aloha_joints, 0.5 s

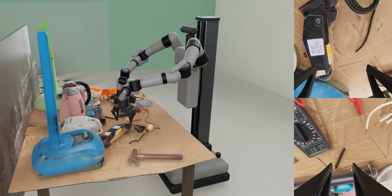R joints -54 30 -65 -90 -42 -12 -74, 484 -49 87, 15 -7 -99, 43 90 0, 35. L joints -57 41 -50 -68 -27 -31 -76, 529 248 130, 0 0 -100, -71 70 0, 89. Camera 914 1700 813, -32 -88 -34, -94 34 0
[-0.986, 0.715, -0.877, -1.186, -0.470, -0.539, -1.330, 0.98, -0.950, 0.516, -1.129, -1.570, -0.741, -0.204, -1.300, 0.39]

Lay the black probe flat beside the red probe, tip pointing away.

[-0.992, 0.776, -0.889, -1.223, -0.447, -0.563, -1.316, 1.00, -0.874, 0.373, -1.002, -1.262, -0.768, -0.115, -1.303, 0.40]
